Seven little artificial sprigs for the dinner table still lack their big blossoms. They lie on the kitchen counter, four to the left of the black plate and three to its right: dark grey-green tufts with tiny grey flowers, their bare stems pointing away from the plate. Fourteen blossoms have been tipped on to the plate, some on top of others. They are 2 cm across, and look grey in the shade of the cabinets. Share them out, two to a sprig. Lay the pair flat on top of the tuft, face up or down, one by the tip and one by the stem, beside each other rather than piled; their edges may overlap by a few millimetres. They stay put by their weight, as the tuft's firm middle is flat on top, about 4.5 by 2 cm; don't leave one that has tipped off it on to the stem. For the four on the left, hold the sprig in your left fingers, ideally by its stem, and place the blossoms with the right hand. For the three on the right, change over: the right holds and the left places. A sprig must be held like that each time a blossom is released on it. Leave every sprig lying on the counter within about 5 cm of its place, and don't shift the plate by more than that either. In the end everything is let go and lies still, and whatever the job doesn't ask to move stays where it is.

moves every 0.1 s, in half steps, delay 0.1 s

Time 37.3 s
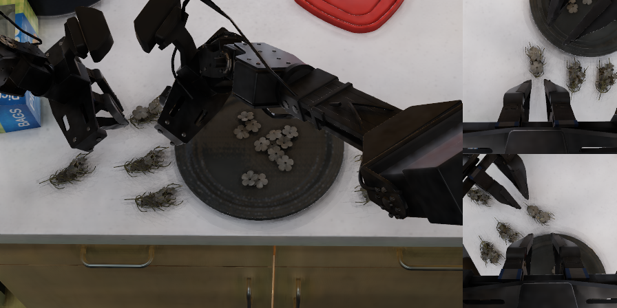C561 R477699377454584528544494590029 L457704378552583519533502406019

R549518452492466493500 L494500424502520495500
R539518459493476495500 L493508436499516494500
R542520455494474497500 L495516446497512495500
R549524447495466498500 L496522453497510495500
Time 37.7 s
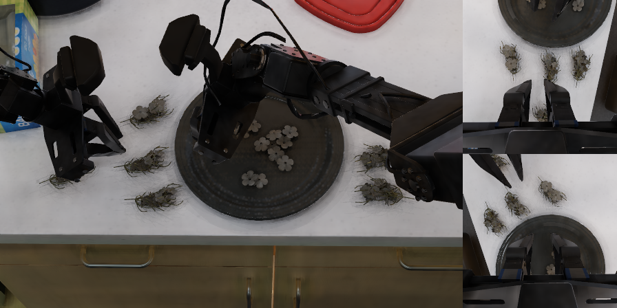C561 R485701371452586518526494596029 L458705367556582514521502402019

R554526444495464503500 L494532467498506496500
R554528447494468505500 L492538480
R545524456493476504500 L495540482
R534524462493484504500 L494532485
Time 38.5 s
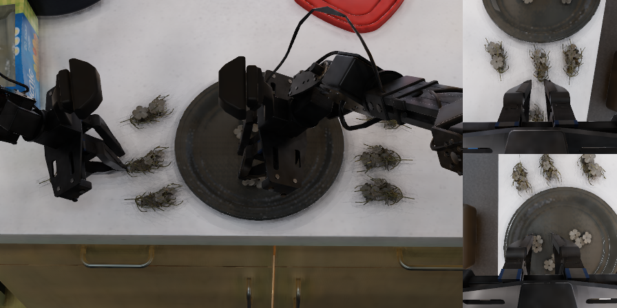C561 R497706360446584502498497600029 L458709364558581513518503402019

R512522480 L493518490
R507526483 L496512493
R505530484 L497508495
R507538483
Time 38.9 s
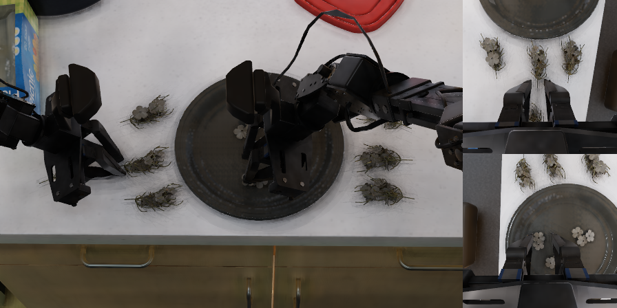C561 R497707360446584502497496600029 L457711363558581512519501402019

R507536483495500498500
R509534482493500499500
R505532479493500499500
R508532480492498497500
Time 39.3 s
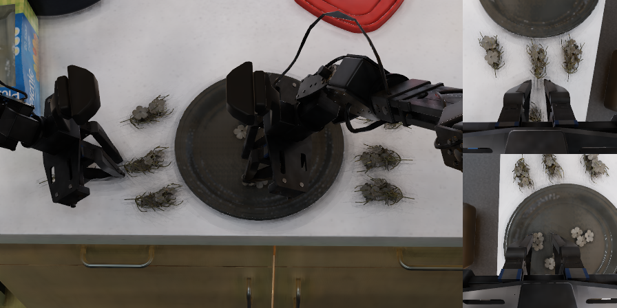C561 R497707360445584502498496600029 L457711363558581512519501402019

R508532480492498497500
R507532478492498497500
R504520487
R503512492
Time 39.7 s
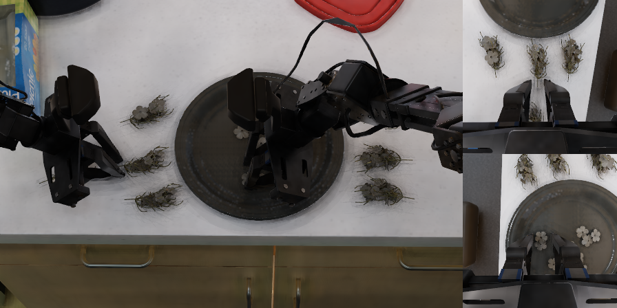C561 R498710358446584500497498600029 L457711363558581512519501402019

R502508495
R503506496
R501504497
hold
hold
R503504496
R503504496
R503504496
hold
R501504497
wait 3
R502502499500500500483 L502500499500500500481
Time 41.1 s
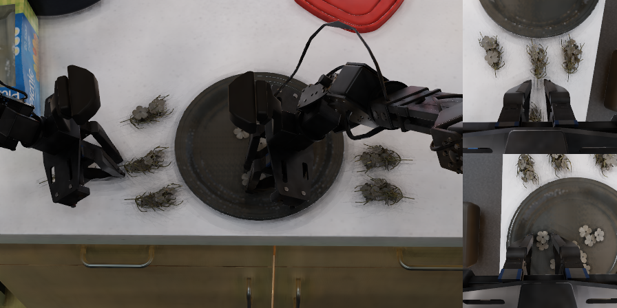C561 R498711358446584499497499600029 L457711363558581512519501402019

R502502499500500500483 L502500499500500500481
R501504497500500500491 L502500499500500500492
R502502499500500500494
R502502499499500498494
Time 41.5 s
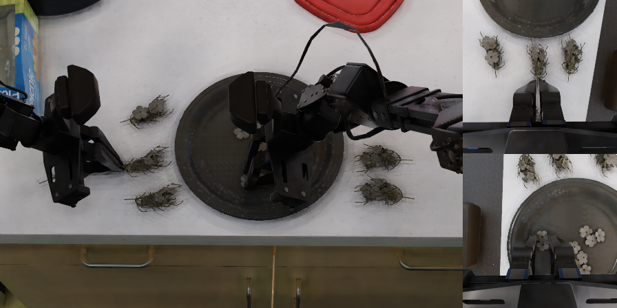C561 R498711358446584499497499600018 L457711363558581512519501402003

R503504496499500498494
R497474515505500502504
R490448528511500503500
R491444530513500504500
R466436529512510505500
R442438523509518504500
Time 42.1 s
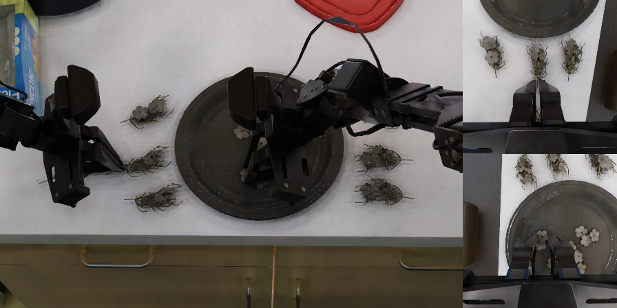C561 R498708360446584502499496600018 L457711363558581512519501402003

R422446518506530503500
R405446516507534505500
R401446522511536508500
R403444526510536511500
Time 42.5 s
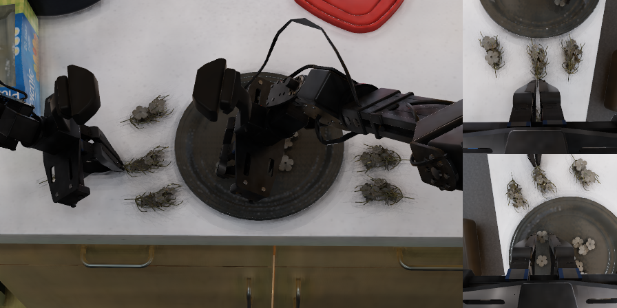C561 R486706360448584513520497598018 L457711363558581512519501402003

R405444530510538515500
R408450530509538518500
R411460524508536519500
R417470519505532518500
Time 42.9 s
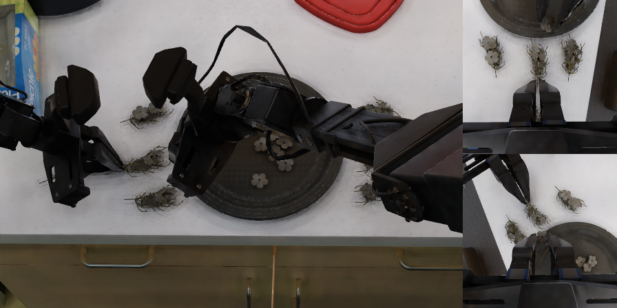C561 R472701364447580529543496590018 L457711363558581512519501402003

R435476514506522515500
R446484513506516512500
R456490514506514511500
R458494511503512510500
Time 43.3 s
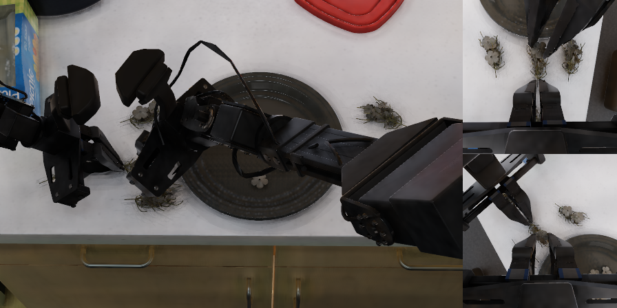C561 R465702365447577536554498584018 L457711363558581512519501402003

R463488508504508507500
R472488503503504505500
R479488504
R485492501
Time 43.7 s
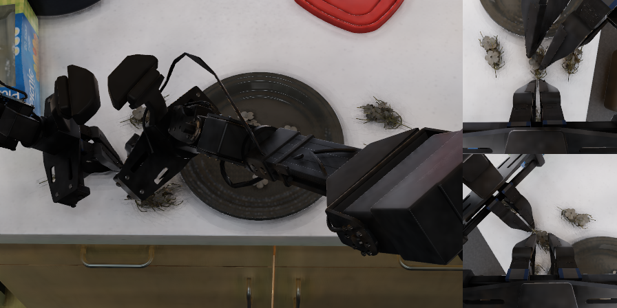C561 R463704365447576537558500582018 L457711363558581512519501402003

R487494500
R489494501501500502500
R487494498
R487488500
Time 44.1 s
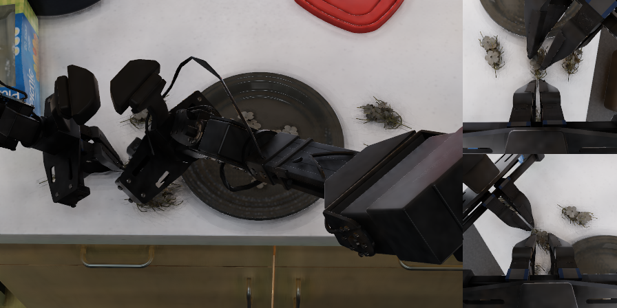C561 R463705365447576538558500581018 L457711363558581512519501402003

R488488502
R487488500
R487488500
R488486502
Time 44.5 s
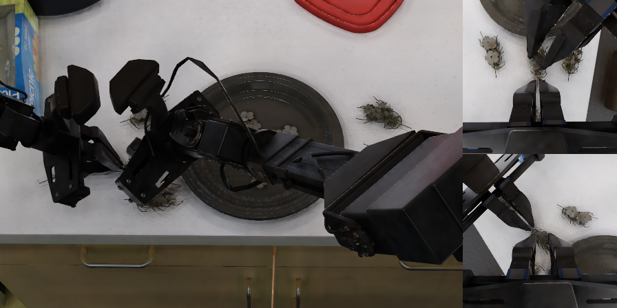C561 R463705365447576537558500582018 L457711363558581512519501402003

R488490499
R488488499
R491492500
R497492504
R500494504
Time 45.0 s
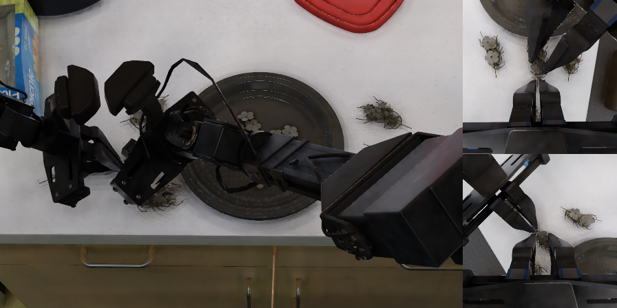C561 R461705364446576537557500582018 L457711363558581512519501402003

R500496504
R502496504
R502496504
R502496504
R502498504
R502498504
R502498504
R502498504
R499496503
R498496501
hold
R498496501
hold
R499496503
hold
R498496501501500502514
R498498501501500502511
R502500499500500500506
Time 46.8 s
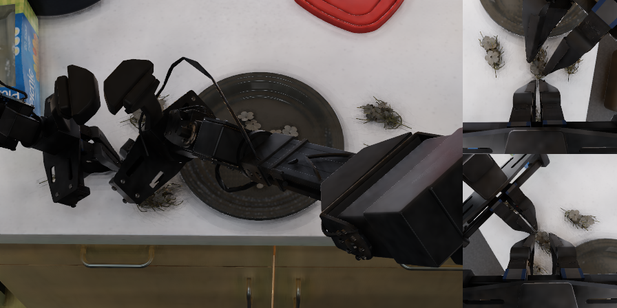C561 R461704365446575538557500582029 L457711363558581512519501402003

hold
hold
hold
R497478506504500503500
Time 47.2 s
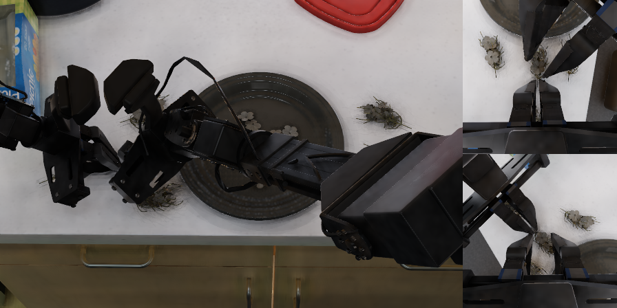C561 R461704365446575538557500582029 L457711363558581512519501402003

R490454515507500505500
R518458509504496498508
R550478496497492490508
R575500488493486483505
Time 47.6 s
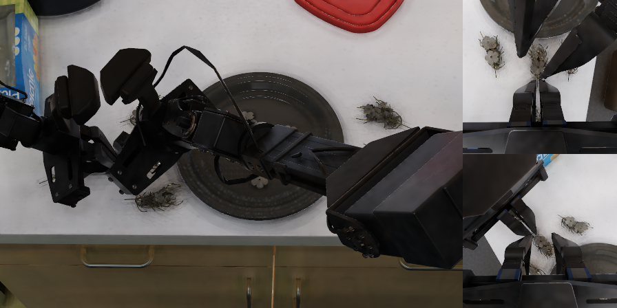C561 R462699365446575537555498584036 L457711363558581512519501402003

R588512488492484481500
R580514485493484483500
R577516482492482484500
R577518478491480482500
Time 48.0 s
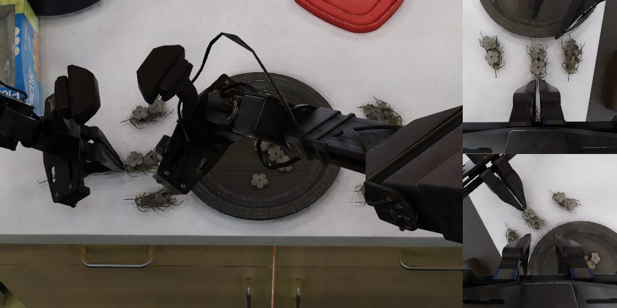C561 R477701364451582530547496588036 L457711363558581512519501402003

R573518480492480484500
R576520481490482485500
R574520482491482487500
R568520483491484487500
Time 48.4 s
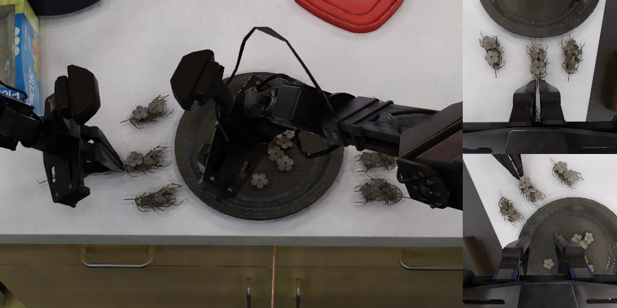C561 R490704361456587520536498593036 L457711363558581512519501402003

R549518486493488490500
R538516487493492495500
R533518485493494495500
R531518486493496495500
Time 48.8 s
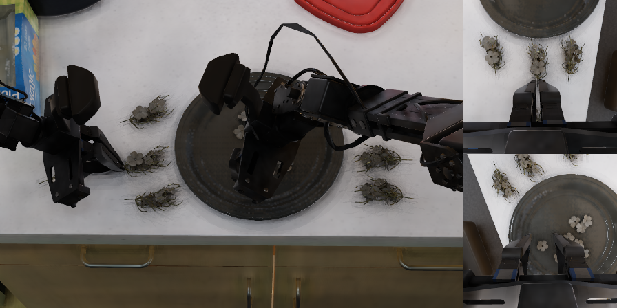C561 R497706360458590515532499595036 L457711363558581512519501402003

R526518489495496496500
R522516491495496496500
R515520490496498497500
R510526488
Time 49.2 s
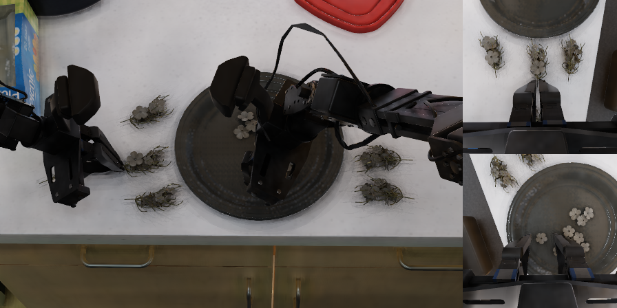C561 R500707359460591513530500595036 L457711363558581512519501402003

R508530489
R507534487
R508536485494498497500
R509532486494498497500
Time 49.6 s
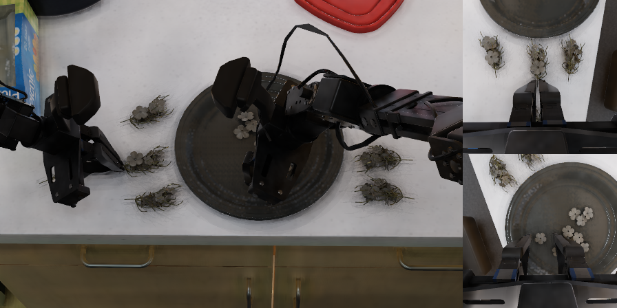C561 R500708359459590513530499595036 L457711363558581512519501402003

R505524488
R506524490
R505522493
R504524491
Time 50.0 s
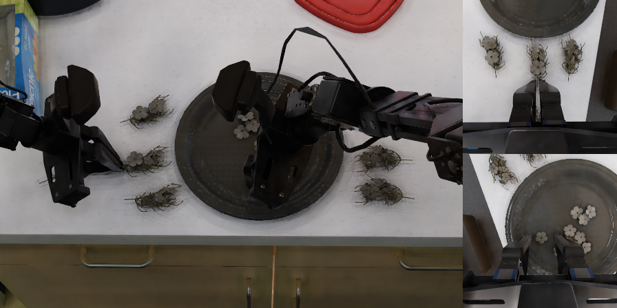C561 R501709359460591512529500596036 L457711363558581512519501402003

R503516494
R503508496
R502504499
R502504499
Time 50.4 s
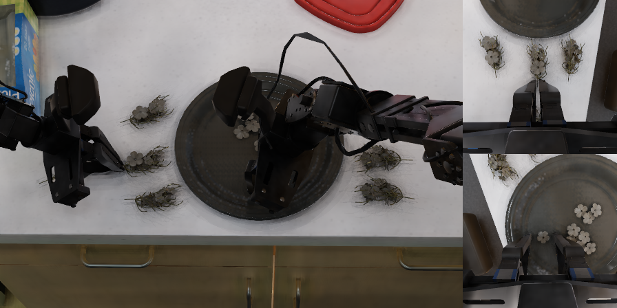C561 R501711358460591511529501596036 L457711363558581512519501402003

R501504497
R502504499
R503504496
R504504498
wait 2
R502502499500500500476
R502502499500500500476
R500502496500500500486
R498504492498500501495
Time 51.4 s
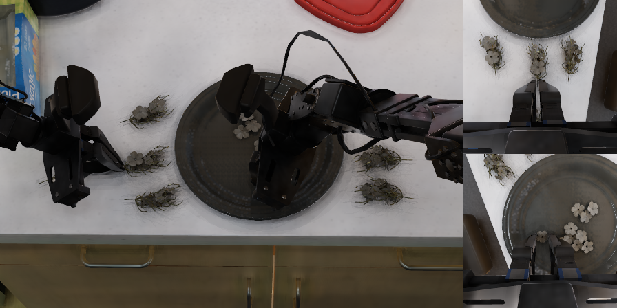C561 R502711359460591512530500595018 L457711363558581512519501402003

R499502494498500501495
R499502494499500498494
R491472509505500502504
R483442524510500506500
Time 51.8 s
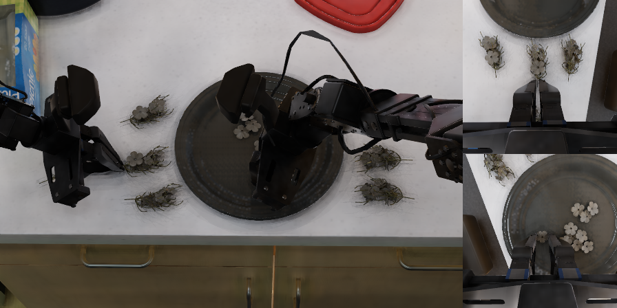C561 R502711359460591512530500595018 L457711363558581512519501402003

R457434529512506505500
R428428531513512507500
R425440526512508505500
R415444524511512508500
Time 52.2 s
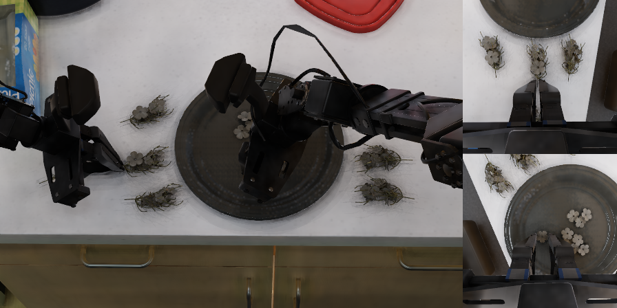C561 R495707360460590516535499594018 L457711363558581512519501402003

R412448530510520511500
R413452532512520510500
R409466525510520511500
R412474521508522511500
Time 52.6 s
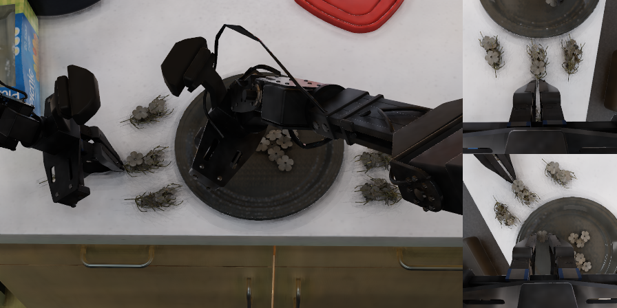C561 R483702364460588524548498588018 L457711363558581512519501402003

R415472522508520511500
R440474518506512508500
R448480516508506507500
R452482516506508508500
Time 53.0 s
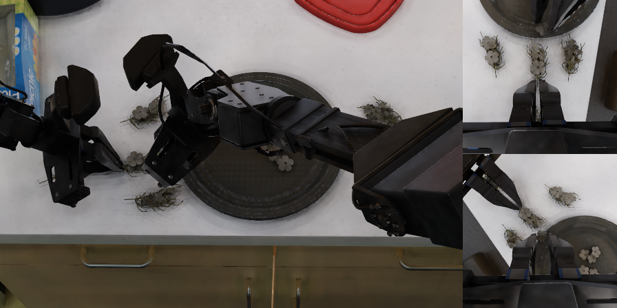C561 R473702365459587529557499582018 L457711363558581512519501402003

R452482516507508510500
R453482513506506508500
R463478511506502508500
R474482507505500506500
